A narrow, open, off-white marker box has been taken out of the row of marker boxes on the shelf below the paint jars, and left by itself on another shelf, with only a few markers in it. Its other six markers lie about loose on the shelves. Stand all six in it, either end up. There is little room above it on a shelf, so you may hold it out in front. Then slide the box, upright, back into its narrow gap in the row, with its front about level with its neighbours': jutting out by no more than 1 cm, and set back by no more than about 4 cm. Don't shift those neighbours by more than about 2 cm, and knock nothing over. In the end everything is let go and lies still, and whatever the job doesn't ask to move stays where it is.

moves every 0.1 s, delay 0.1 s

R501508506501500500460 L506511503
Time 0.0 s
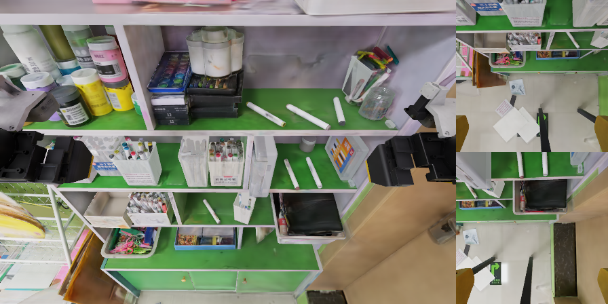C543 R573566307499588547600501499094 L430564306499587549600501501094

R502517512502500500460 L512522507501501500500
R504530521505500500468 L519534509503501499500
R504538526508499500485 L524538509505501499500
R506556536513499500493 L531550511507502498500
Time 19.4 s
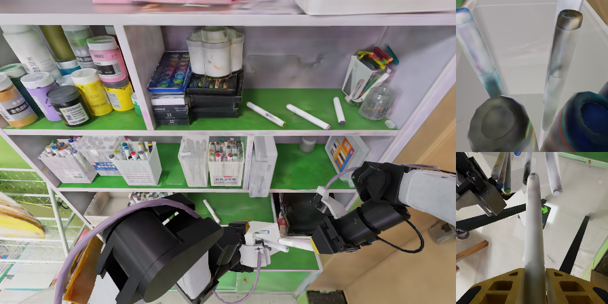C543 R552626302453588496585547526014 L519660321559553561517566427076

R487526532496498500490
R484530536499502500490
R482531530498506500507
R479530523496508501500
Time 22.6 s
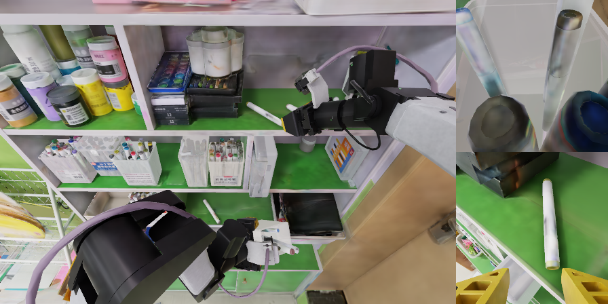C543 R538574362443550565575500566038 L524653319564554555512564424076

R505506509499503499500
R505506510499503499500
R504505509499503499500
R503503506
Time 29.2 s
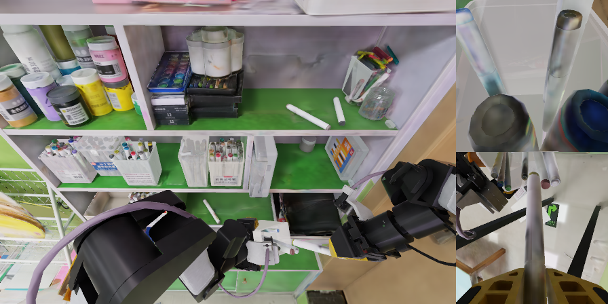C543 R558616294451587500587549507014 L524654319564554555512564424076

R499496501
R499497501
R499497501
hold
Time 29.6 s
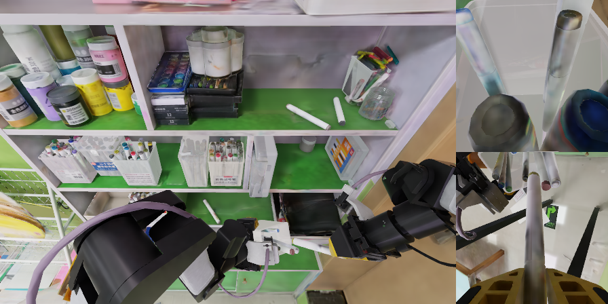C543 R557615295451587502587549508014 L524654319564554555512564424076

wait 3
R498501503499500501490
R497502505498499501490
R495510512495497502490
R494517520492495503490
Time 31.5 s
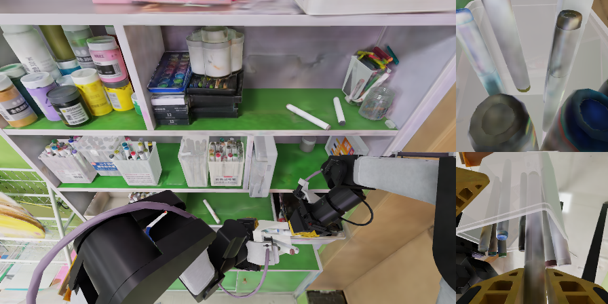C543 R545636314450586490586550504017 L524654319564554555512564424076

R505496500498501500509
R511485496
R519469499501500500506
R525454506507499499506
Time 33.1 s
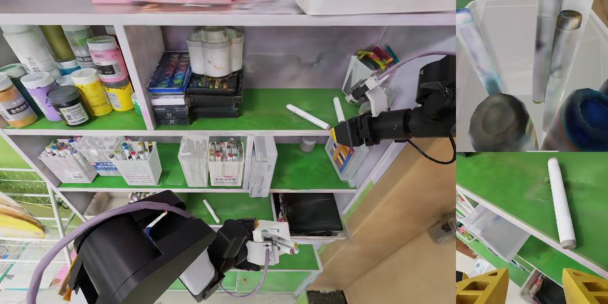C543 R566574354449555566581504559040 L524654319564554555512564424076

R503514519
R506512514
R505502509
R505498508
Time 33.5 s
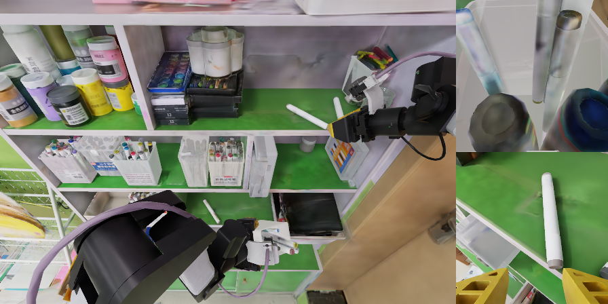C543 R566577358447552567579503561040 L524654319564554555512564424076

R505498508
R505499508
R505500507
R504502504
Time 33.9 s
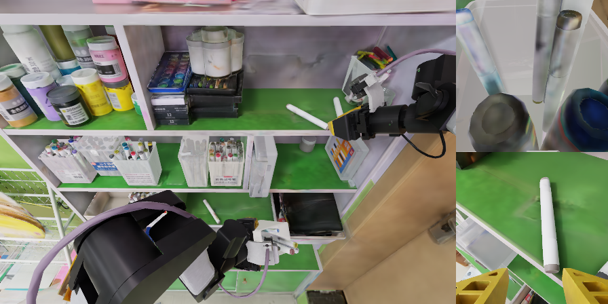C543 R567576359447551567579502561040 L524654319564554555512564424076

R503502502
R502500501
hold
hold
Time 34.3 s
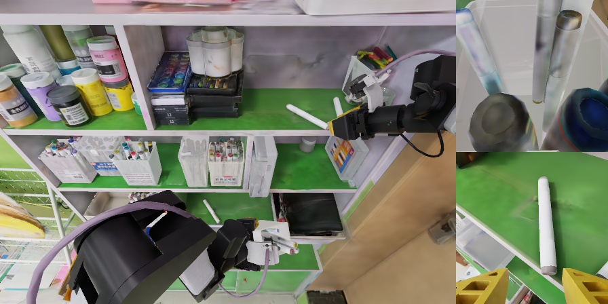C543 R567576360447551567579501562040 L524654319564554555512564424076

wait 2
R499504502
R498507505
R497513511
R495518514
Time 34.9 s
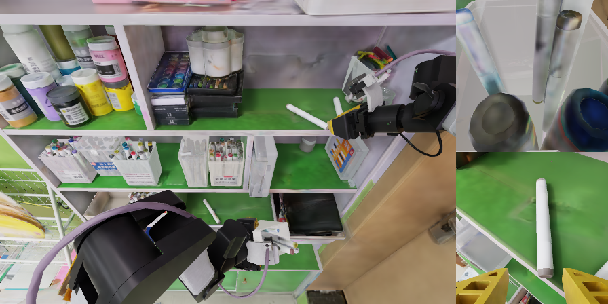C543 R567576361447550568579500562040 L524654319564554555512564424076

R492522516498502500500
R489523516498502500500
R491522512497503501495
R494523508495503501495
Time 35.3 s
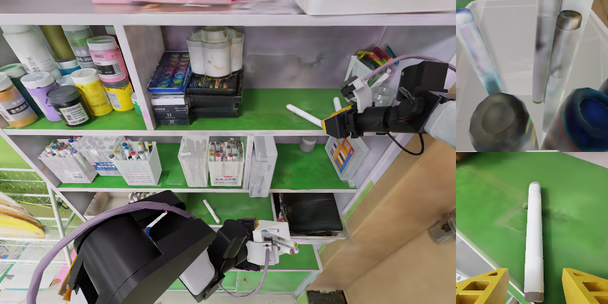C543 R566580368447548570578497562039 L524654319564554555512564424076

R496522502494503501500
R497519499494503501500
R497515498495502501500
R497515497495502501500
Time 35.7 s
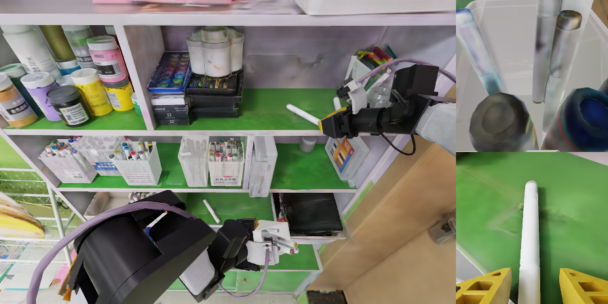C543 R565582369447548570579497562035 L524654319564554555512564424076

R497515497495502501500
R497515497495502501500
R497513497495502501500
R499513497495502501500
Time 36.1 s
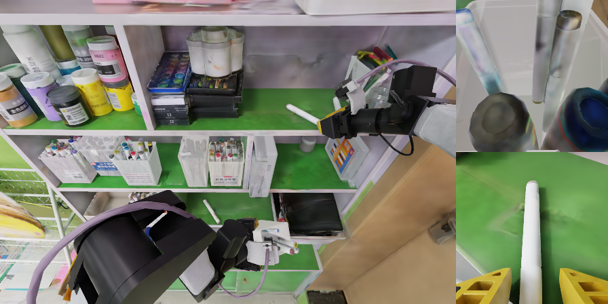C543 R565582370447548570579497562035 L524654319564554555512564424076

R500512496495502501500
R500512496495502501500
R500511497495502501500
R502510498496502501500
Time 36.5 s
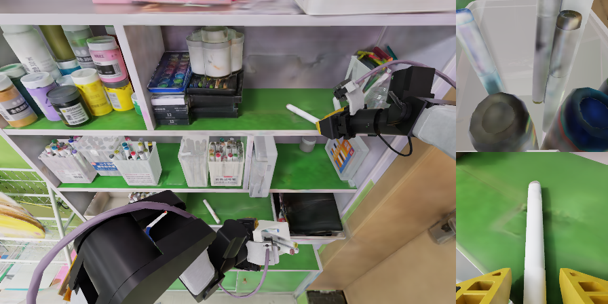C543 R564582369447548570578497562035 L524654319564554555512564424076

R504509499496502500500
R504502501
R504501501
R504501502
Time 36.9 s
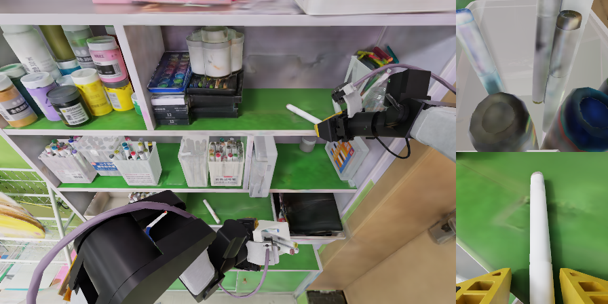C543 R563584368447550569579501561035 L524654319564554555512564424076

R504501502
R504501502
R504501502
R504501502
R504501502
R503501502
R502500502
R501500502
R501501502
R501501502
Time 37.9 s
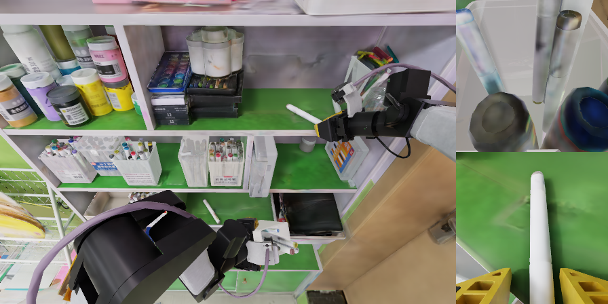C543 R563584368447550568579501561035 L524654319564554555512564424076

R501500502
hold
R501501501500500500465
R501501500500500500465
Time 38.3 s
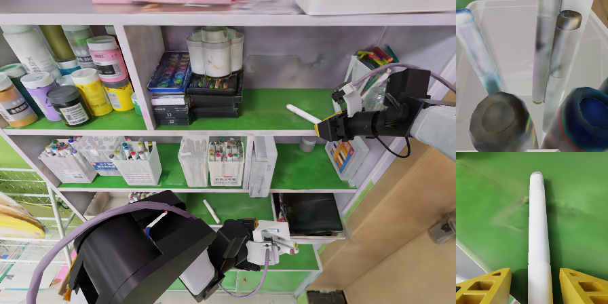C543 R564584369447550568579500561025 L524654319564554555512564424076

R500501500500500500487
R500501500500500500487
R500501499500500500487
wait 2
R504491494501500501490
R507481489503500503490
R511470476504500504490
R513460463505500504490
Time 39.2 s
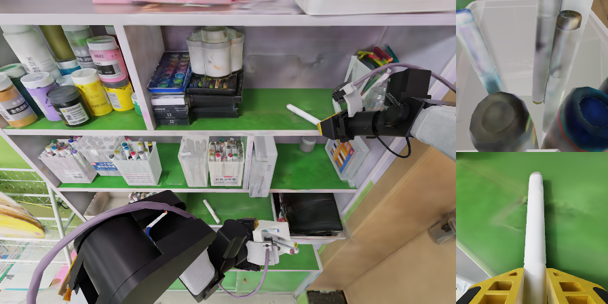C543 R565584368447550568579501561014 L524654319564554555512564424076

R508458443504500503490
R498456431505499502490
R491460427502498502490
R489466430499498501490
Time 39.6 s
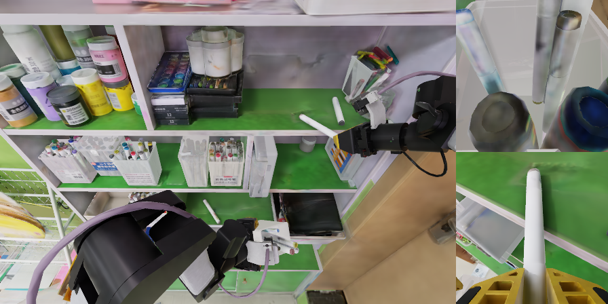C543 R569584351449556565582510556014 L524654319564554555512564424076

R488481432492500501490
R488497431485502501490
R489513433478505501490
R491520436474506500490
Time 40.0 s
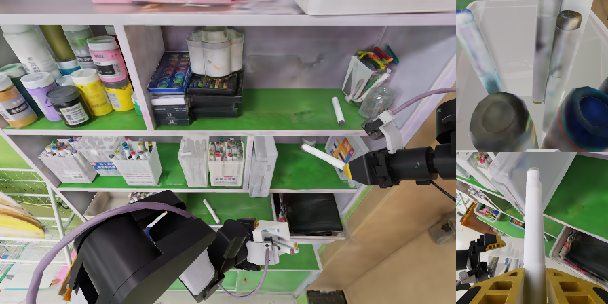C543 R566587326448570549583528548014 L524654319564554555512564424076

R492524439473507499490
R493526442472509499490
R492526447473510499490
R491526451474510499490
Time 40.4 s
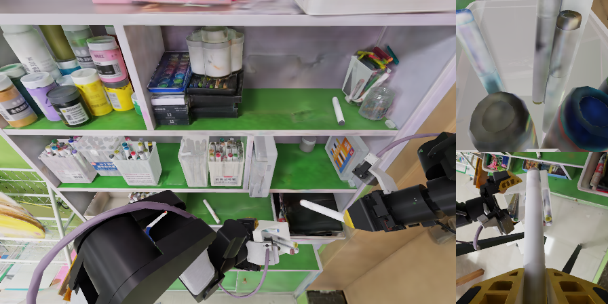C543 R563602303449584518585546526014 L524654319564554555512564424076

R490520471484508499490
R488514490492506499490
R485510508500504500490
R484510518504503501490
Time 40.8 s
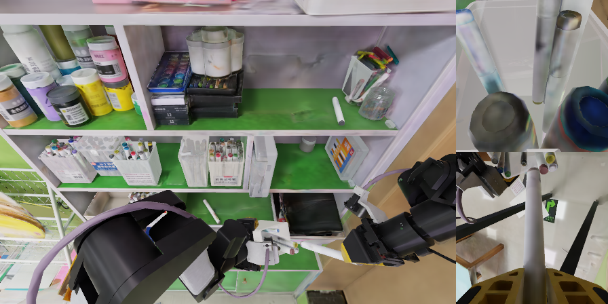C543 R561612291452588498587548508014 L524654319564554555512564424076

R487503516506503502490
R490495511506503503490
R492490509507503503490
R493490510508502503490
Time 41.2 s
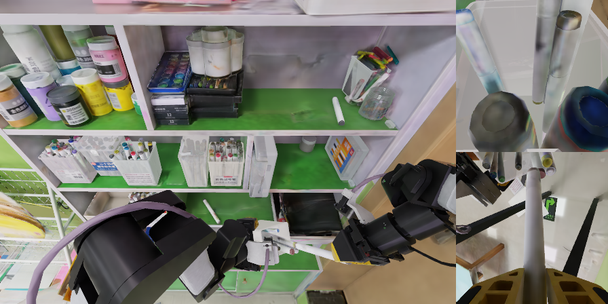C543 R559617292453588496588548505014 L524654319564554555512564424076

R493489510508501503490
R493489510508501503490
R492489509507501503490
R494489507507500502490
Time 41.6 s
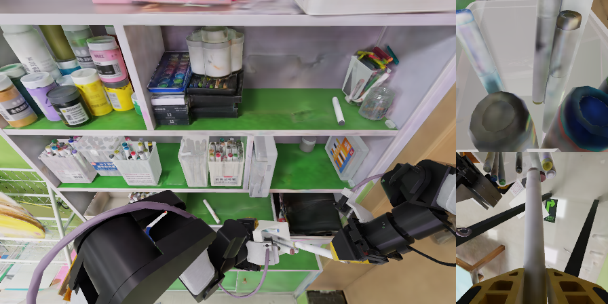C543 R558617293452588498588548505014 L524654319564554555512564424076

R496491504505500501490
R498495503
R500498502
hold
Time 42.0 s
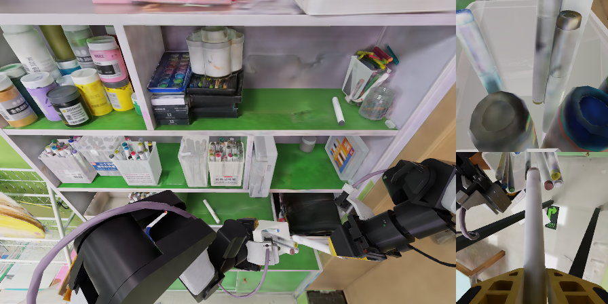C543 R557614295451587502587549507014 L524654319564554555512564424076

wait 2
R500502503499499500490
R500504505498499501490
R497512513494497501490
R495519521491495502490
R492524527490493502490
R491525529491493502490
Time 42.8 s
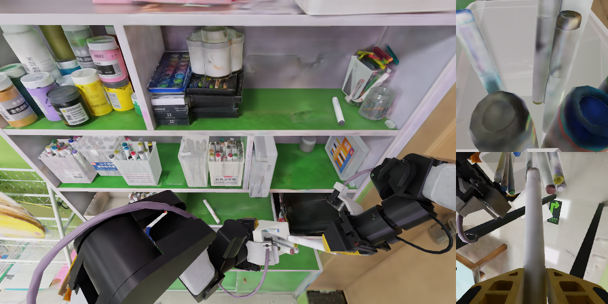C543 R555618298449586495586551507014 L524654319564554555512564424076

R488526533494496502490
R485527536496500502490
R482526532496502502507
R481525528496504502500
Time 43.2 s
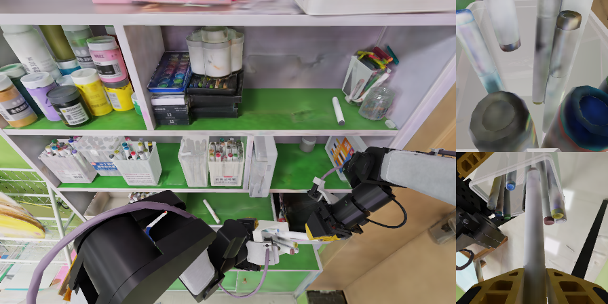C543 R551627309448585488584553509014 L524654319564554555512564424076

R482524520495504502500
R484524515494504502500
R488520508493503502500
R491516504494501501500
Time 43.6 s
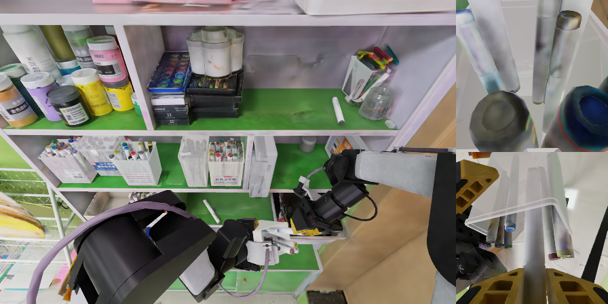C543 R545634315446583486583555506014 L524654319564554555512564424076

R495510503496501501516
R498507504498500500516
R505497501499500500509
R511487498
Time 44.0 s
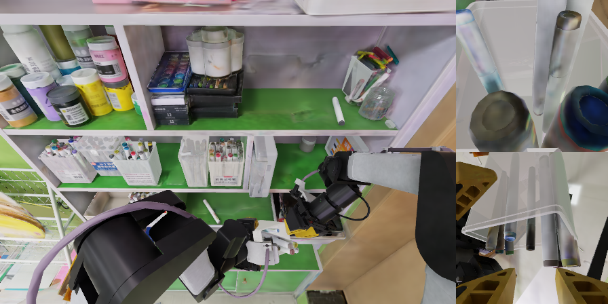C543 R543636315446582484583555504029 L524654319564554555512564424076

R519474498501501499500
R526462501506502497500
R533449522518507491505
R536443538528511485505
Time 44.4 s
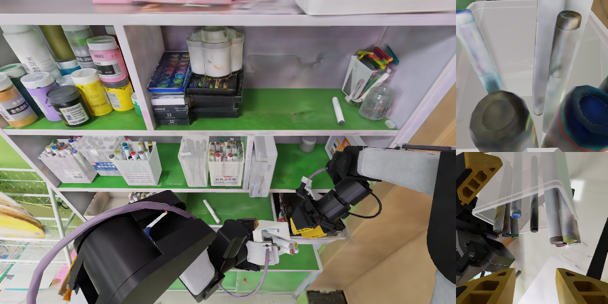C543 R547628313445582485583555501031 L524654319564554555512564424076

R537441548532515481506
R539442549531519479500
R541444548529522479500
R543445547528524479500
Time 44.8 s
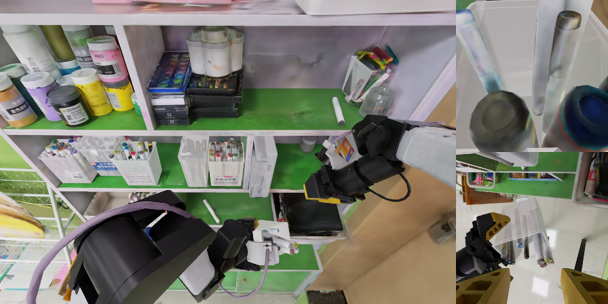C543 R555609329459588524591539509037 L524654319564554555512564424076

R544444547528525479500
R544442546529525479500
R545440546530526479500
R543438545530526479500
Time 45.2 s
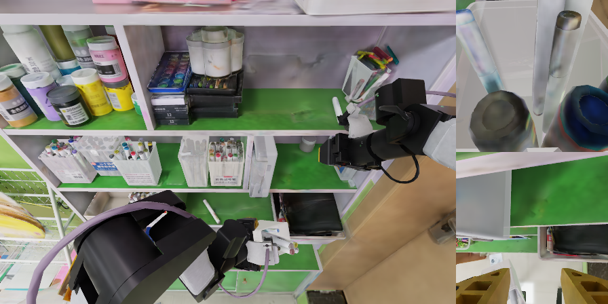C543 R566591346485578561598520499037 L524654319564554555512564424076

R540447543527524481500
R539455541524523483500
R532480532514518488500
R524505527504513492500
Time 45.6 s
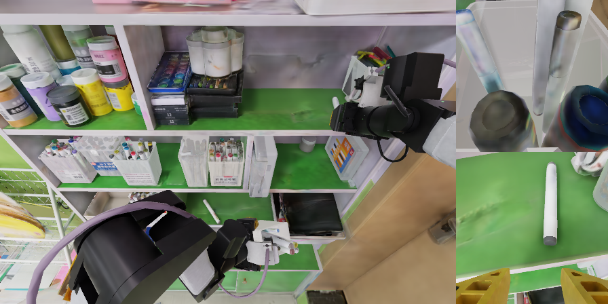C543 R575573361510552585599506485037 L524654319564554555512564424076

R517518517498509496500
R512513511498506497500
R509502506500505498500
R508499505500505498500
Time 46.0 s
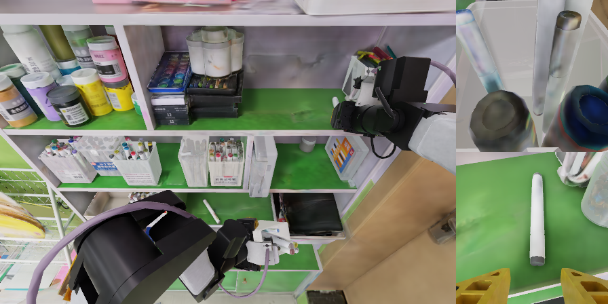C543 R578576365516551584598503480037 L524654319564554555512564424076

R508500505500504498500
R508499505500504498500
R507502504500504498500
R505503503499503499500
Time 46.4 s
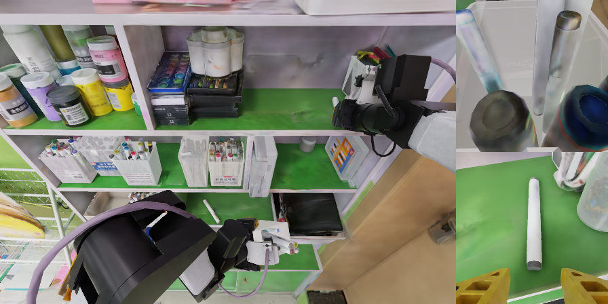C543 R579575366518551584598501478037 L524654319564554555512564424076

R503502502
hold
hold
hold
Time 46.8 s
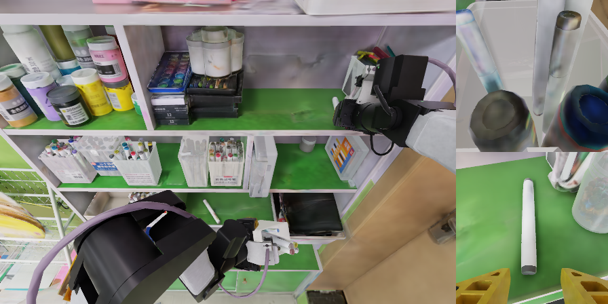C543 R580575367521550584597501476037 L524654319564554555512564424076

hold
hold
hold
R499504503
R499507506
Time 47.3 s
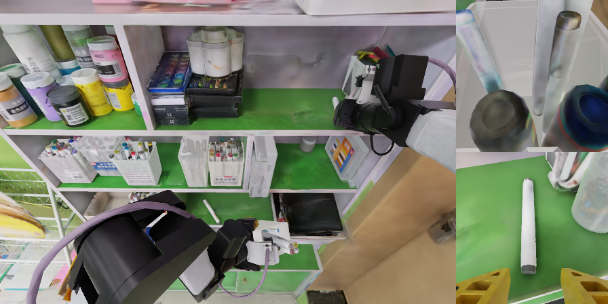C543 R580576367521551584597501476037 L524654319564554555512564424076

R500513512
R500516516501498500500
R500517519
R500518519
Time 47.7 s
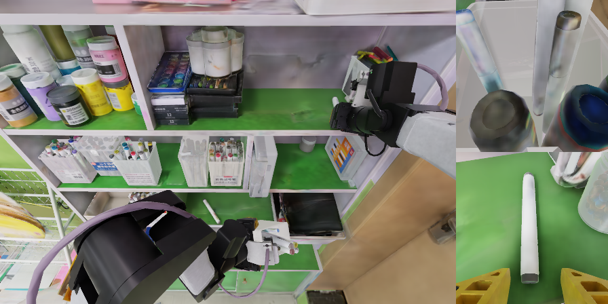C543 R581580370521551583597501476037 L524654319564554555512564424076

R500515516
R499510513
R499503508
R498503504
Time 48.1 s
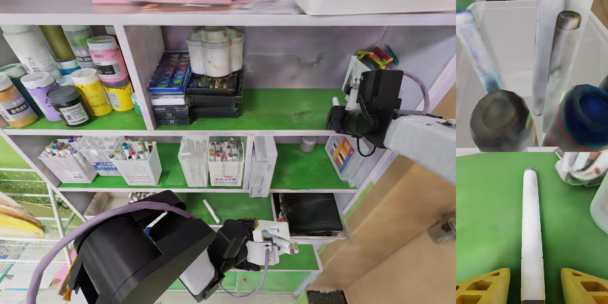C543 R581584375521551584597501476037 L524654319564554555512564424076

R498504502
R498504502
R498504502
R498504502
R498504501
